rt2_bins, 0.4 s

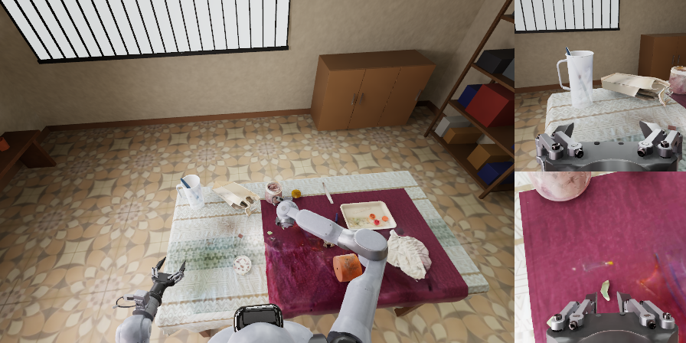R 623 -177 30, 31 -6 -95, -21 -98 0, 28. L 413 334 198, 92 -24 -30, -25 -97 2, 90. Camera -44 1 1193, 68 -4 -73, -9 -100 -2

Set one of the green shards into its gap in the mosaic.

0 131 128 124 128 128 128 178 128 128 128 128 128 128 0
